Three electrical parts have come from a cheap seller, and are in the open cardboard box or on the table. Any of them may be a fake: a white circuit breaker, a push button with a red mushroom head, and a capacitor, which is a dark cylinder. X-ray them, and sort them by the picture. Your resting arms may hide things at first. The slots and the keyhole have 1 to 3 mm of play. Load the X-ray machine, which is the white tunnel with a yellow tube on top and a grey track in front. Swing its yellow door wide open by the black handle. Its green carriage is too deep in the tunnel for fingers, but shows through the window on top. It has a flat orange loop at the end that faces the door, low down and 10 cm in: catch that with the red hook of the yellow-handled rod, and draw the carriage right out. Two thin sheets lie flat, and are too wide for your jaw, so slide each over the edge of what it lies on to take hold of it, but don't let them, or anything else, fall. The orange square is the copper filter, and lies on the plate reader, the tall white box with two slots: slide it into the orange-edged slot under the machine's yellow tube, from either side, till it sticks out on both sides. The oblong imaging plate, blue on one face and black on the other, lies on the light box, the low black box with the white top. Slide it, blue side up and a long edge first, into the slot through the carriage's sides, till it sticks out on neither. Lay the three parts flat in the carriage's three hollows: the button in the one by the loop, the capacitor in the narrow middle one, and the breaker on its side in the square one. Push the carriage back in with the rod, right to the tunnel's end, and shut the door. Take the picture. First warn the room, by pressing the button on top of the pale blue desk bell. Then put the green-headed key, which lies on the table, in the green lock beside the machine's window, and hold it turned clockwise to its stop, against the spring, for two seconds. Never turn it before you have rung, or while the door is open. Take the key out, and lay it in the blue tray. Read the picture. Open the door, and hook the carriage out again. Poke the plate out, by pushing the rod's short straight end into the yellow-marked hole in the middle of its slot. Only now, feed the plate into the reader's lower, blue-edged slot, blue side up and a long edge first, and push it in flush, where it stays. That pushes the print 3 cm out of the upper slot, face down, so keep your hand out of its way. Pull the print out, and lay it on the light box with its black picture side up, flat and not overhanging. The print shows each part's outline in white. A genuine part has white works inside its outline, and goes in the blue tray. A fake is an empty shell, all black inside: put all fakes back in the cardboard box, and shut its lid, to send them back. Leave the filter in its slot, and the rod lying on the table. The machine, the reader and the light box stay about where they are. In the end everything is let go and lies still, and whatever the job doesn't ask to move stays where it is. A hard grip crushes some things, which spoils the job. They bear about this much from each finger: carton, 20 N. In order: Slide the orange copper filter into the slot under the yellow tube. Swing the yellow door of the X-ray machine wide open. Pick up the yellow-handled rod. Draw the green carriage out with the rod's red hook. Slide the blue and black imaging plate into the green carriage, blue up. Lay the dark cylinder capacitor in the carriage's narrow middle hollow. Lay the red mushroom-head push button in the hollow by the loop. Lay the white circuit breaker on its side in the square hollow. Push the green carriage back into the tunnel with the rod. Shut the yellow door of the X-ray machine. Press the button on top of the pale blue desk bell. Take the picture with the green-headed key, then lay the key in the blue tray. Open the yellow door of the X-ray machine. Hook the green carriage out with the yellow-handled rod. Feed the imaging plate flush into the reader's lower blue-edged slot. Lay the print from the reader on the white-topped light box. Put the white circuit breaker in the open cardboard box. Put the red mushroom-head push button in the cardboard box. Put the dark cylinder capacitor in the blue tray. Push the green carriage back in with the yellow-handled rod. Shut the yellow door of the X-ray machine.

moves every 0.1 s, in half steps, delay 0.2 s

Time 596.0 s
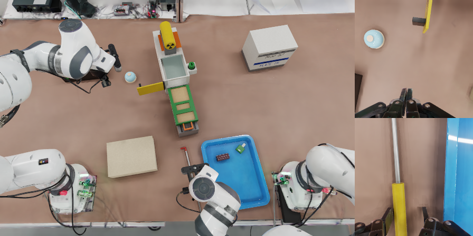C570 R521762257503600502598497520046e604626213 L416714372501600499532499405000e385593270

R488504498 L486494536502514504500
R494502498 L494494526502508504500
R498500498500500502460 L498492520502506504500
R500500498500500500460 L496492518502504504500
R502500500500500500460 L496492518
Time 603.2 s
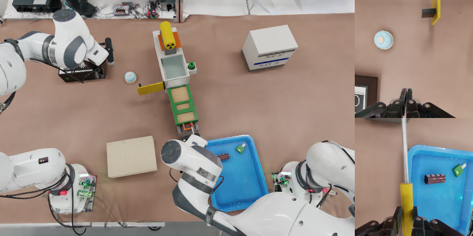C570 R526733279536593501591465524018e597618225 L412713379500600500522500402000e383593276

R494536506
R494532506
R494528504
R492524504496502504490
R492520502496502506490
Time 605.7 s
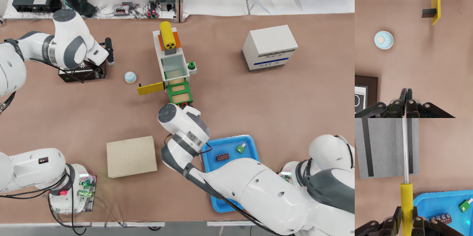C570 R519739313533594498592468521018e578626239 L412713379500600500522500402000e383593276

R469492602502494496490
R469490602502494496490
R469490604500494496490
R469490606500494496490
R469490606500494496490e456550570
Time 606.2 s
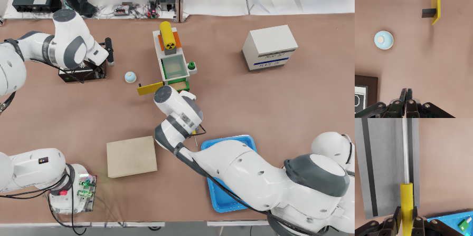C570 R515740330533594498592468521018e570632249 L412713379500600500522500402000e383593276

R467488606502494496490e458552572
R467490604502494496490
R465490602
R465490594
R467488586
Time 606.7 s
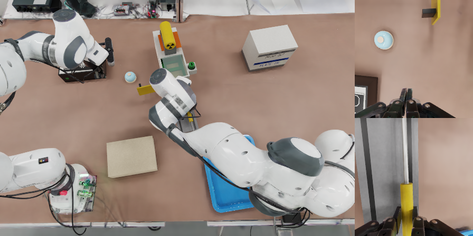C570 R512740347534594499592467522018e564639261 L412713379500600500522500402000e383593276

R470486572
R474484560
R476482548
R476482540
R478482532
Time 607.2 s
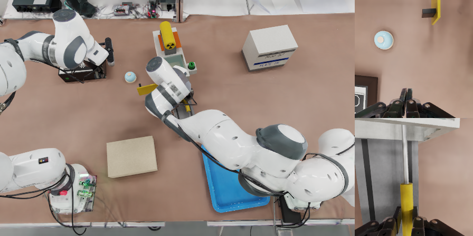C570 R509741359536593499591466522018e561644271 L412713379500600500522500402000e383593276

R480482528
R482482520
R482480516
R484480512
R484480510
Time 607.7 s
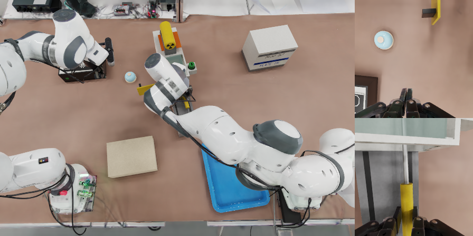C570 R509741362536593499591465522018e560646274 L412713379500600500522500402000e383593276

R484480512
R484480512
R486480512
R488482510
R492486508
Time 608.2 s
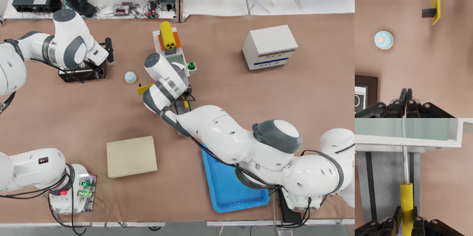C570 R508740362536593499591466524018e560647275 L412713379500600500522500402000e383593276

R496492506
R502494504
R502496504
R504496504
R504498504
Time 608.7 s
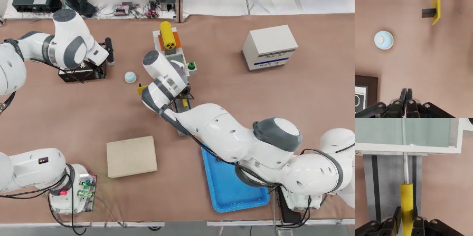C570 R506739363535594499591466524018e560647276 L412713379500600500522500402000e383593276

R504498504
R502498504
R502498504
R502498504
R502498504
R504498504
R504498500
R504498496
R506500490
R508500482
R508500478
R510502476
R508506474
R510510470
R508504468494502500490
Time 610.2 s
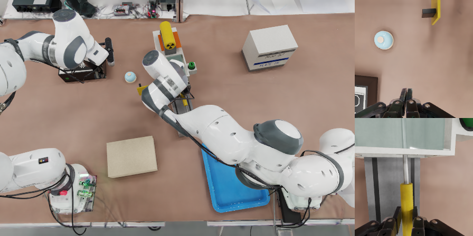C570 R506737364535594502591466523018e560646274 L412713379500600500522500402000e383593276

R508496468494502500490
R508484468494502500490
R508474466492502500490
R508472462492502500490
R508474460490502498490
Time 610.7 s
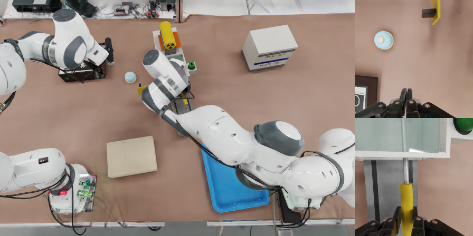C570 R506735365534594504591466523018e560646274 L412713379500600500522500402000e383593276

R510482458490502498490
R512492460490500496490
R514500452490500496490
R516502442492500496490
R522500418492500496490
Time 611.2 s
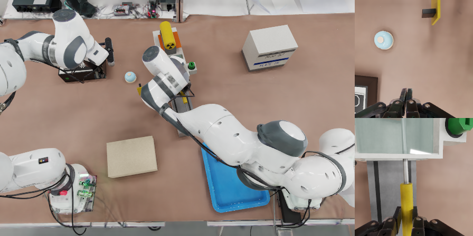C570 R506732364533594503592467523018e561644272 L412713379500600500522500402000e383593276

R531500394492500496490
R537502372492502496490 L506500502
R541504358492502498490 L512500502
R545506352492504498490 L530502504498500502500
R549508350494504498490 L548504506
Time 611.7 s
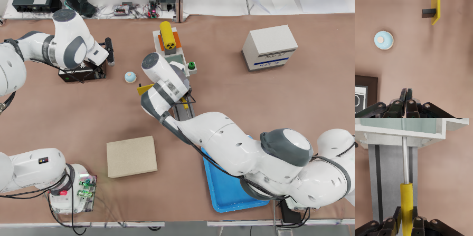C570 R507731353534594503591466524018e563641264 L412713379500600500522500402000e383593276

R551510350494506498490e555442400 L578508510498500504500
R553512352494506498490 L600510517
R553512358494506496490 L620516523
R551514364494506498490 L632518527
R549512366492504498490 L638522529
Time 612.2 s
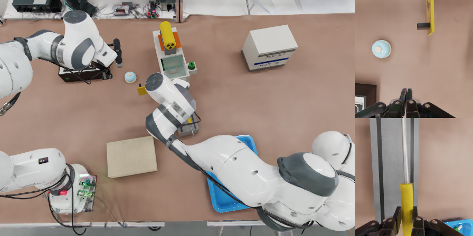C570 R511729332534594503591466525018e570634247 L424713378499600501520501402000e384594280

R549512368492504498490 L642524531
R551510354492504504490 L634528531
R553510340492504510490 L626530531496496500500
R553512320492502518490 L598532527496494500500
R557518304492502524490 L576532522496494500500
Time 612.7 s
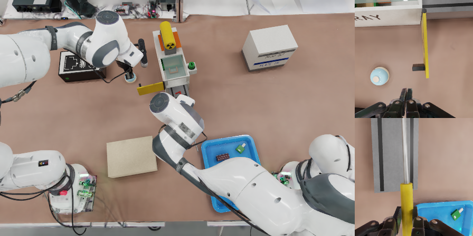C570 R515727314531595505592469525018e581628234 L449716381500600502520502402000e384597294

R553530294490502526490e654440419 L546528520496494502500
R553544294490504526490e652452427 L524524520498494504500
R545560304490506524490 L510516518500496504500
R537570318492506520490 L504510516500496506500
R533580344494508514490 L502506516502496506500
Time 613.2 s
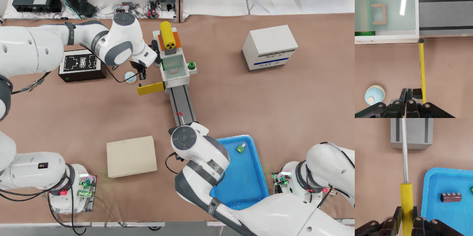C570 R516727282509600503596490526018e603620219 L459721382502600499520499402000e384601304

R529586364494508510490 L502504516502496506500
R531590400494508504490 L502504516502496506500
R532592426496506498490 L502506516502496506500
R536582454496506494490 L502506512500496504500
R536570470498506492490 L502506506
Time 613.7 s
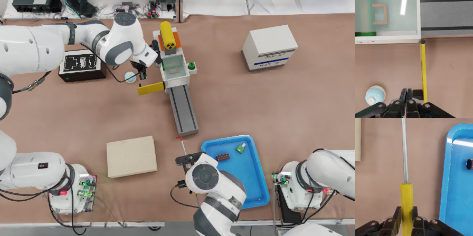C570 R514736260496600501597504524018e615620212 L459721383501600501521501402000e384601305

R536556480498504490490 L500504504
R534546484498504490490
R534540482498504490490
R534538480498502490490 L498496498
R534538478498502490490 L498496498
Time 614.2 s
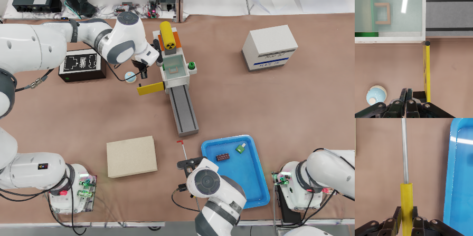C570 R515740259495600501597505523018e614621211 L459722384500600500522500403000e384603307

R534538478498502490490 L498498496
R532534480498502490490 L498498498
R522524488498502494490 L498498498
R512510494 L498498498
L496498498
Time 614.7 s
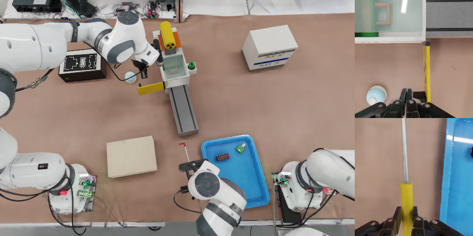C570 R519745257499600501597501523018e614622211 L459722384500600500522500402000e384603307

L496498498
R498496500 L496498498
R498496498 L496498498
R498496498 L496498498
R498496498 L496498498
R498496498 L496498498
R498496496 L496498498
R500498496 L496498498
R500498496 L496498498
R500498496 L498498498
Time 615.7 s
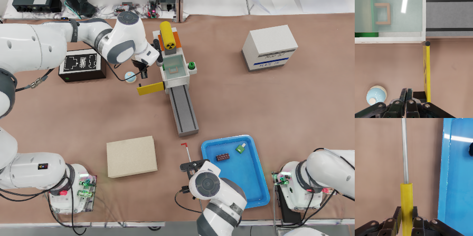C570 R519745257499600500598501522018e614622211 L459722384500600500522500402000e384603307

R500498496
R500498496
R500498496
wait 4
R502506498 L500506500
R502512498 L500512498
R502528498 L500528498
R502544498 L502544498
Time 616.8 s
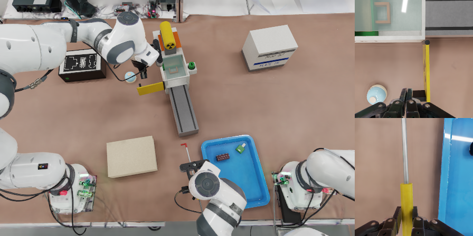C570 R519745257499600500598501522018e614622211 L459722383500600500522500402000e384602307

R500562502 L504558500
R498572512 L508570502
R494572518 L514570496
R492568522 L520568492
R488558522506498500490 L522554482
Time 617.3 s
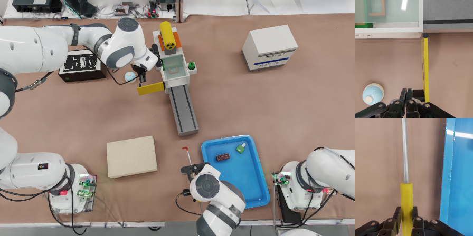C570 R520753254500600497598501521018e611623211 L456728381498600500522501402000e384603307

R486550522506498500490 L524538474
R486542522508498500490 L526526466
R486536522508498502490 L528518458
R488530520508496502490 L534512448
R488528520508496502490 L538506438
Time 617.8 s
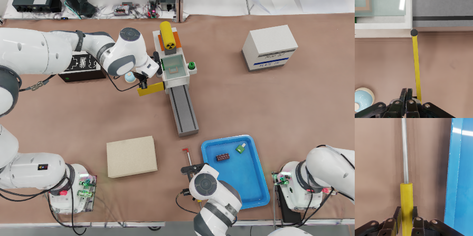C570 R520759254501600496598500521018e607626211 L458734376499600499522499402000e385604309

R490524520508498502490 L550500432
R488520520508498502490 L560498430
R490518522508498502490 L576496434
R490518522508498502490 L588496441
R490518522508498502490 L600498457
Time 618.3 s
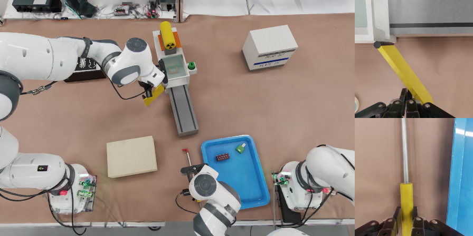C570 R520760254500600497598500521018e606627210 L466735365499600499522499402000e388603307

R492518518506498500490 L610498473
R494514514504498500529 L620502499
R496508508502498500529 L626508517
R496500502502500500529 L622518541
R500496496500500500520 L618524557494498500500
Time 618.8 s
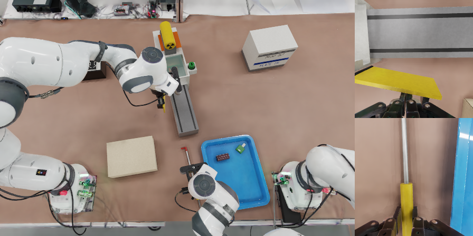C570 R519763257500600500598500522026e605630209 L481732358499600503521503402000e393605307

R502496494498500500508 L604530569494498500500
R504496494 L592530577494498500500
R506496496 L574530576494498500500
R506496496 L562528576
R506496496 L548526570
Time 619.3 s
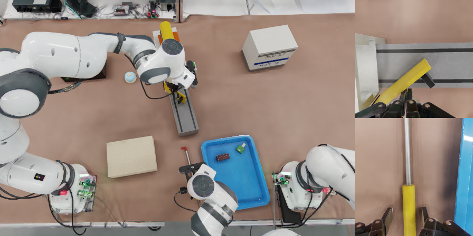C570 R518763257500600500597500523047e604631208 L496732367499600502522502402000e400613316

R506496496 L540526566
R506496496 L532526558e524560546
R506496496 L526524552e520556542
R506496496 L524524542
R506496496 L522524530
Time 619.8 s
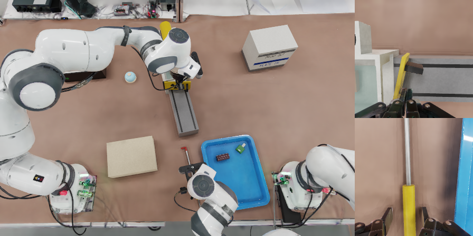C570 R518763257500600500597500523047e604631209 L500732377499600502524502403000e404620322

R506496496 L520524520
R504496498 L518524514
R504498498 L516524510
L516524510
L516522510
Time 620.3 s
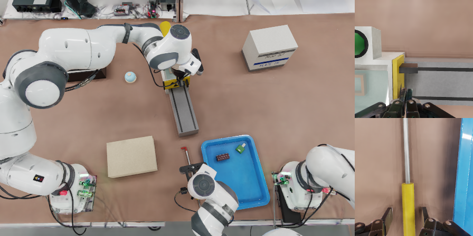C570 R519763256500600499598501522047e604630209 L500732380499600501523501403000e405623324

L512518508
L508512508
L502506508
R498500504 L498498508
R498500504 L494494508
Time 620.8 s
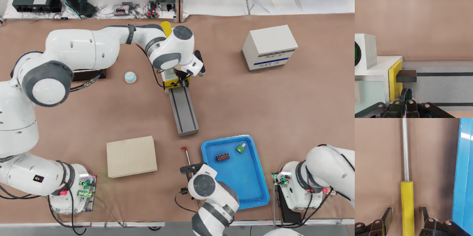C570 R519763256500600499597501522047e605629209 L503736380499600499522499402000e406626326

R498500504 L494494508
L494494508
L494494508
L494494508
L494494508
L494494508
L494494508
R500494502 L494492502
R500488502 L496490496
R500472502 L498482484
R502458500 L502474472
R504436498 L504456460
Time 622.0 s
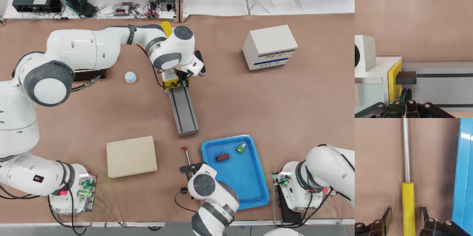C570 R518761257499600499597501523047e606629209 L503736380499600499522499402000e406626326

R508422494 L506440446
R510404490498504498524 L500422436
R512396488496504498524 L494412424
R514386486494504498524 L470410416494496502540
R514382488494504498512 L451414412492496502540
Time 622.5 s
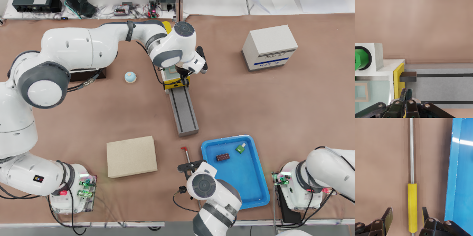C570 R517747258499600502597500524059e612625209 L505725380500600503520503402000e404621323

R514392488494504498500 L419424412492496502540
R514402490494504498500 L393432411492496504540
R512430492 L383444413492498504540
R510450494 L382452415492498504532
R508476496 L402468421494498504520
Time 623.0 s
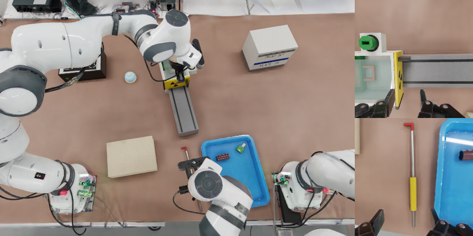C570 R518726257499600501597501523071e621618212 L496708374501600503521502402050e397610313

R506492498 L424482430494498504508
R504500498 L454498438
R504502498 L476508444494498500500
R504502498 L490514450494498498500
R504502498 L498516452492498498500
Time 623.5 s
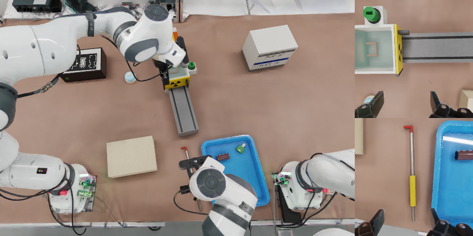C570 R518722257499600500597501523071e624617213 L483702370498600503521503402070e391601302

R502502496 L500516456494498498500
R500500496 L500514458494496498500
R500500496 L498512464496498498500
L496506476
L494500488
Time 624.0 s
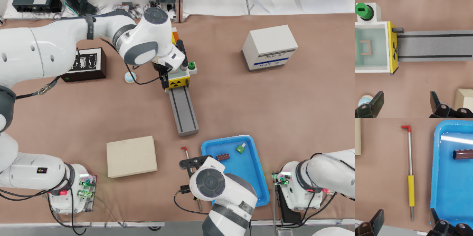C570 R519723257500600500598500522071e624616213 L483704366499600500521500402070e390600300

L496496496
R496500502 L500496500
R496500502 L502498502
R496500502 L504500502
R496500502 L504502502
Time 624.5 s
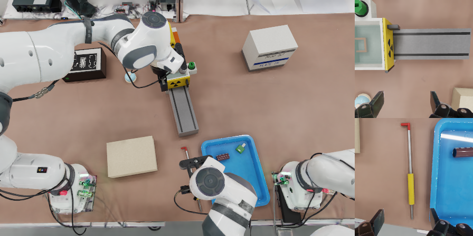C570 R519723256500600499598500522071e624615214 L482703364499600501522501402070e390599297

R496500502 L504502502
L504502502
L504502502
L504502502
L504502502
L504502502
L504502502
L504502502
L504502502
L504502502
L504502502
L504502502
L504502502
L504500502
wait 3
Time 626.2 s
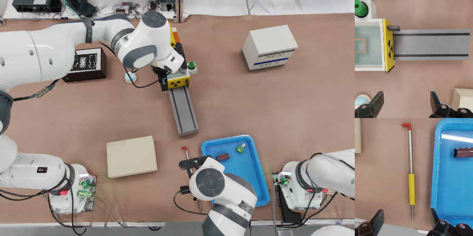C570 R519723256500600499598500522071e624615214 L483704364500600500522500402070e390599298

hold
hold
hold
hold
hold
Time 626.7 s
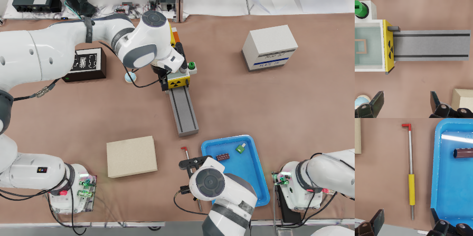C570 R519723256500600499598500522071e624615214 L483704364500600500522500402070e390599298

done
